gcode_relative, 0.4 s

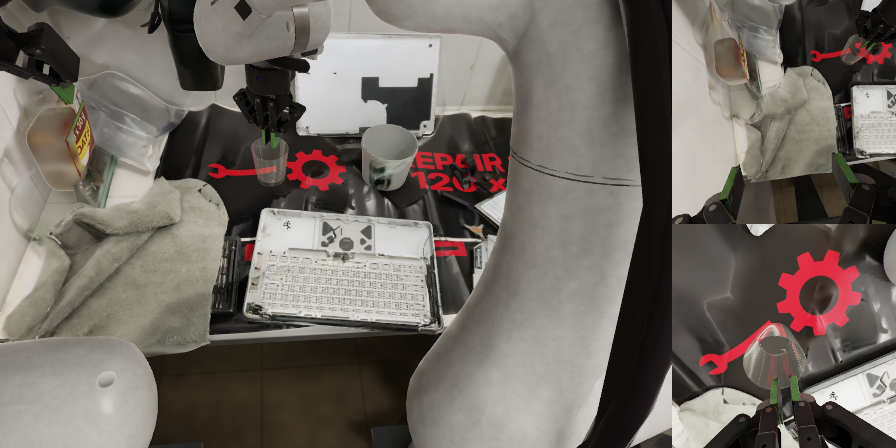R 575 13 117, -3 1 -100, -44 -90 0, 13. L 345 269 371, 43 -1 -90, -2 -100 0, 87. Camera -125 -5 694, 64 -11 -76, -10 -99 6

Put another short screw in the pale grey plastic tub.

T1 G91 G1 X-51.6 Y-9.0 Z-7.1 A1.5 B2.7 C2.1 S13.5
T2 G91 G1 X0.0 Y0.0 Z0.0 A0.0 B0.0 C0.0 S87.4
